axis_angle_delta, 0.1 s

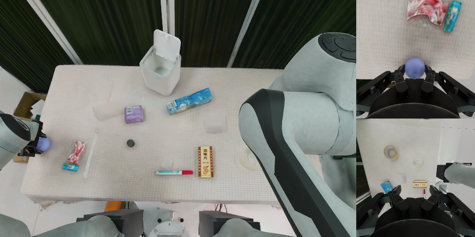R 325 -249 305, -2 0 -100, -100 -1 2, 85. L 332 540 23, 0 0 -100, -100 -1 0, 56. Camera 124 -20 853, 38 -1 -93, 2 -100 2

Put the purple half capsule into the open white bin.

left position: 0.2 -0.6 1.5; rotation: -0.36 -0.40 0.84 0.1; gripper: 1.6
